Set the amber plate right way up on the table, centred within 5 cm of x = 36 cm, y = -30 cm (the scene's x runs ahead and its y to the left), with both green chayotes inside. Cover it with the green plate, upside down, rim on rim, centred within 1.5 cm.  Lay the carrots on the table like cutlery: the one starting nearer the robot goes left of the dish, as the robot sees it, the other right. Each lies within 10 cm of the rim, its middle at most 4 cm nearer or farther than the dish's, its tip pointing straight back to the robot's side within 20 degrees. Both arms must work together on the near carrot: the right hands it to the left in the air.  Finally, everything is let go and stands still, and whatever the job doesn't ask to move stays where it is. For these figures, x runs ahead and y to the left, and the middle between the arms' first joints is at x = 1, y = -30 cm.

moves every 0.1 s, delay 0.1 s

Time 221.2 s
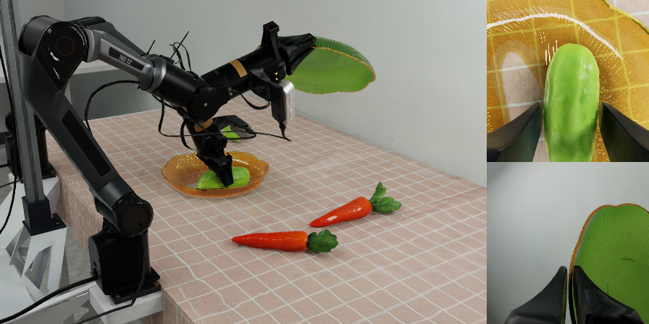C522 R530551509584467542510587549005 L488638560532594514540500409052

L499503500
L499503500
L497486499
L494470499499500500500
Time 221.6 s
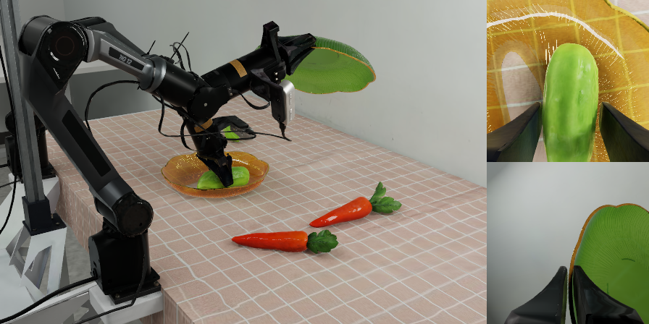C522 R530551509584467542510587549005 L488638560532594514540500409052

L503457515499495496500
L513448530497489491500
L520455548497483490500
L522464563499479491500
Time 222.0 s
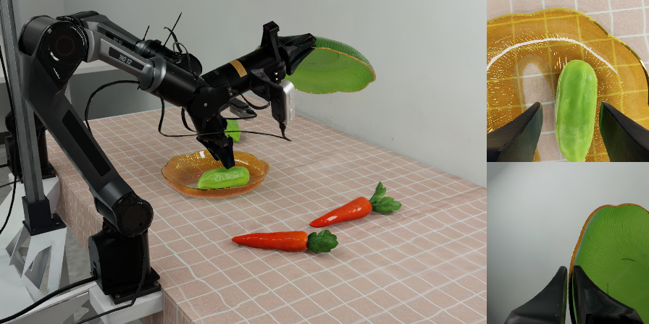C522 R530551509584467542510587549005 L490627564535592515545498411052

L519474571501477494508
L517479573501477495508
L513485574501477496508
L509492575502477497505
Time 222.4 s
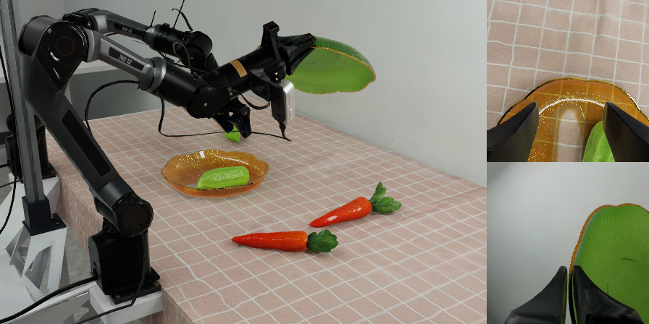C522 R530551509584467542510587549005 L497617586538589525566493425060

L504497576502477498507
L501498576502477499505
L496500576502477499507
L493502576502477499505
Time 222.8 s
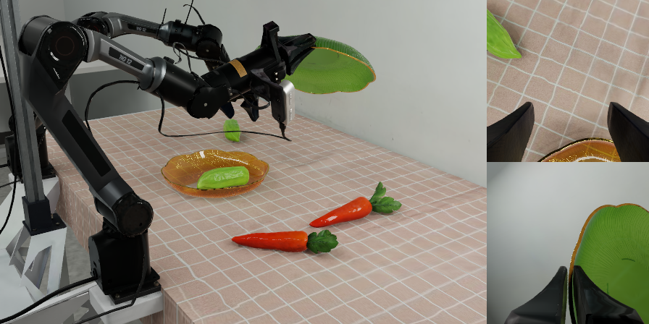C522 R530551509584467542510587549005 L499615611532588536583492445069

L489505576503478500505
L486508575503478501500
L482514571502478502500
L479518568502479502500
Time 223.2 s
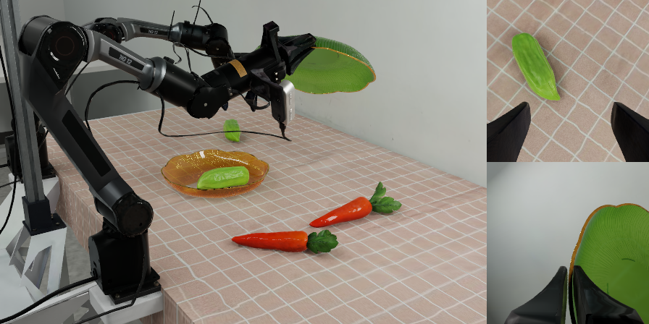C522 R530551509584467542510587549005 L496617635522586546594493467075

L480523554501483504500
L483526542500487505500
L488523526500492504500
L493519514500496503500
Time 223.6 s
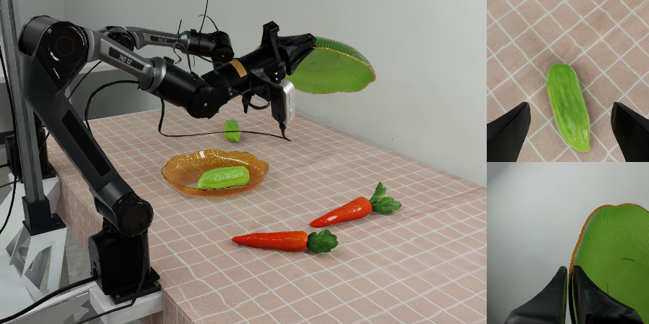C522 R530551509584467542510587549005 L490624653510586550599498485075

L496510506
L498504504
L499502503
L499501502
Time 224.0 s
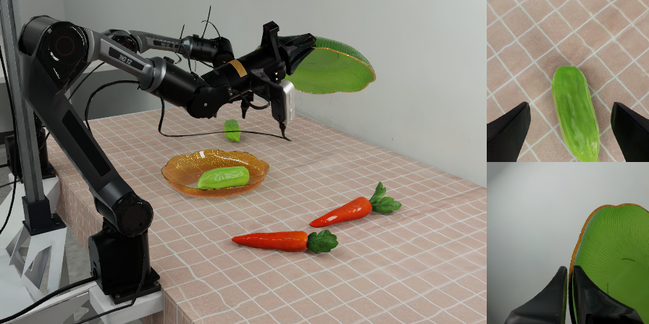C522 R530551509584467542510587549005 L489628654507586550599500487075

L499501502
L499501502
L499501503
L499501503
L499501502
L499501501
L499502501
L499502501
L499502501
L500505501496495497500
L501508501492491494500
L502511500489487491500
L502512499487485489500
L503514499488486489500
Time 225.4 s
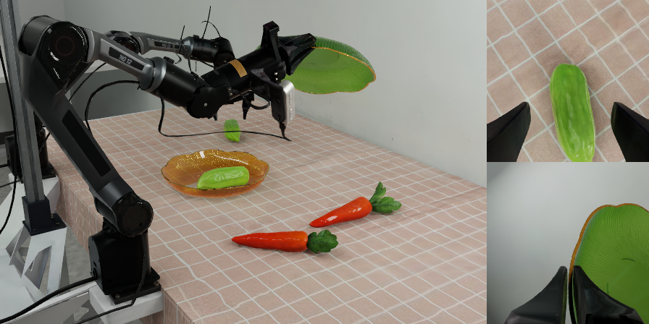C522 R530551509584467542510587549005 L490630655508589545600493497075

L504516499488487489500
L506522501492491492500
L505528503495495496500
L503524503497498498500
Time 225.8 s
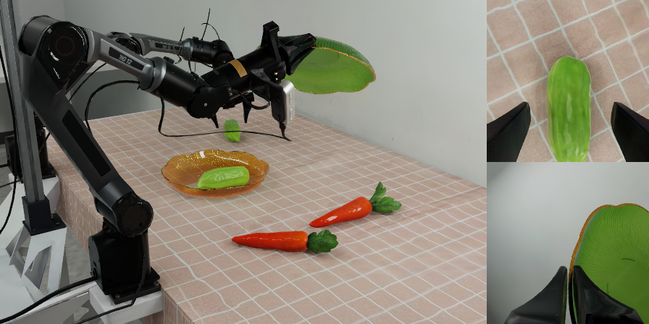C522 R530551509584467542510587549005 L491635655511592537598484511075

L501517501
L500508500498499499460
L501504500499500499460
L500503499499500499460
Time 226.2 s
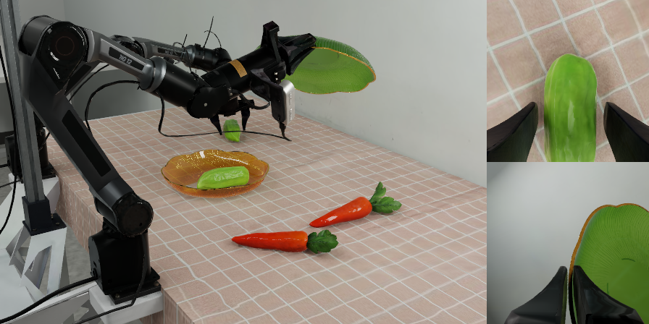C522 R530551509584467542510587549005 L491639656511592537598483512051

L500503499499500499460
L500503500498499500462
L500502500498499500462
L499502500499499500462
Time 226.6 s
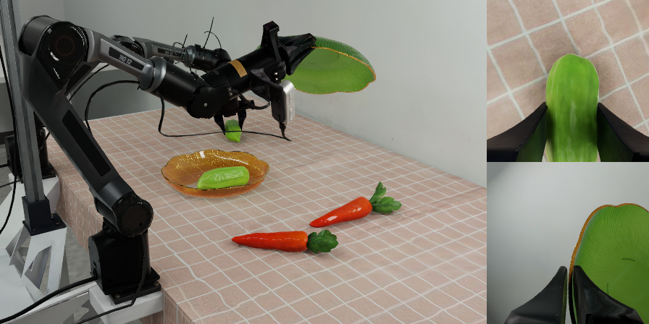C522 R530551509584467542510587549005 L491640656512592537598483512038

L500485497499501498490
L501468495500502496490
L505456477501509496490
L509449461502516496490
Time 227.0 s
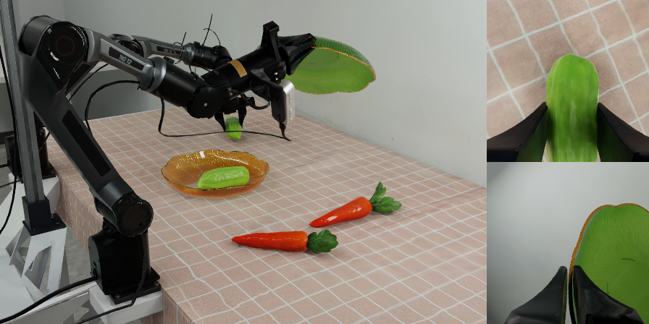C522 R530551509584467542510587549005 L492636655514592537598481511038

L510459446502522498490
L510470438502525500490
L508482437501526502490
L506487439501526502490
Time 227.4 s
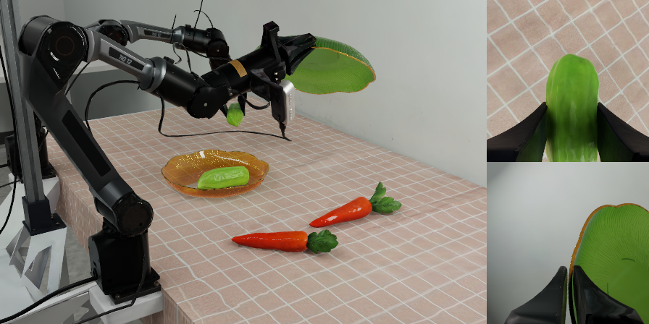C522 R530551509584467542510587549005 L494623640522591536597481488038

L503490441501526502490
L501492441502526502490
L498494442502526503490
L495496442501526503490
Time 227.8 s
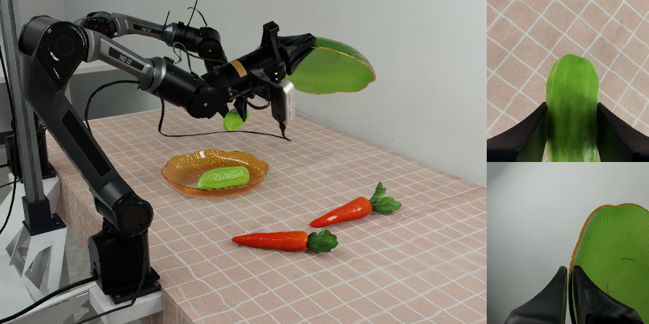C522 R530551509584467542510587549005 L495621621527591531591486461038

L492498444501525503490
L491499445501525503490
L488501446502525503490
L486502446502525503490
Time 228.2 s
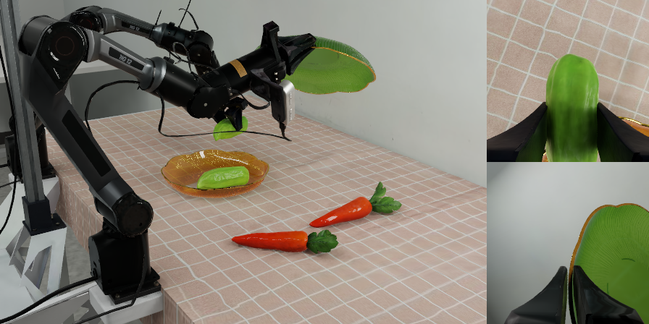C522 R530551509584467542510587549005 L492622603530592525577492436038

L483503448501525503490
L481503449501525503490
L481503455501523503490
L482503459501521502490
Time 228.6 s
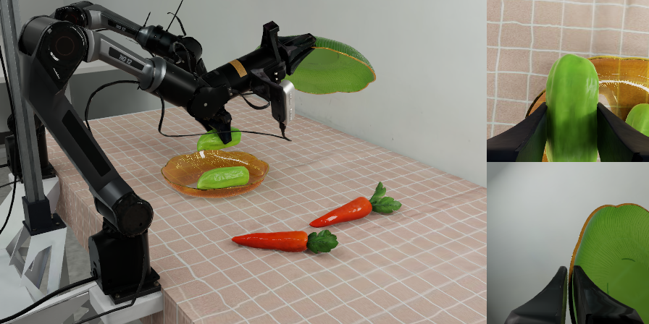C522 R530551509584467542510587549005 L486624587530593519556499417038

L487501470500516501490
L491500479499511500490
L495498488499506499490
L498497493499503499490
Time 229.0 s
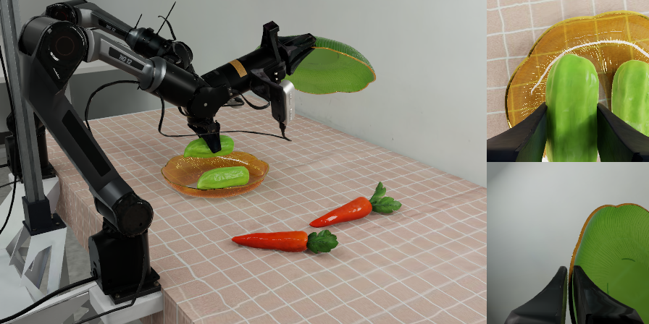C522 R530551509584467542510587549005 L481626578530594516541502409038

L499496495
L500496496
L500496496
L500496496
L500496496
L500496496
L500497496
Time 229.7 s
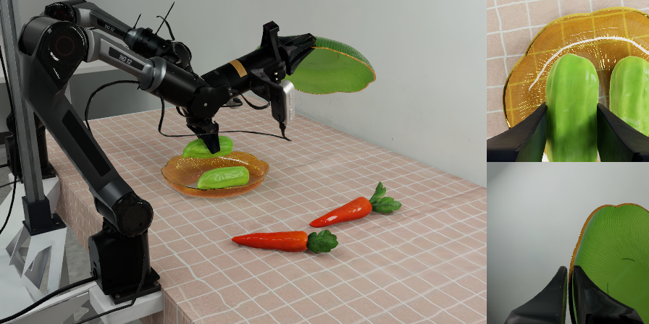C522 R530551509584467542510587549005 L481625578531594515540502408038

L500498497
hold
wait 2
L499514500
L499528500
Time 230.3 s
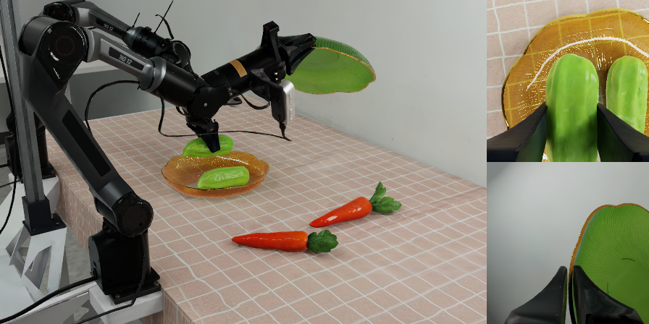C522 R530551509584467542510587549005 L481625577532594514540501408038

L499536501
L500539501
L500530502
L501521502
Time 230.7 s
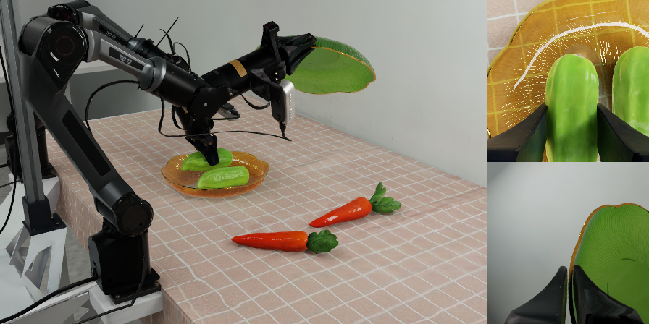C522 R530551509584467542510587549005 L480634576532594513540499408038

L501512502
L501508502
L500507502501500501514
L499507502501500501513
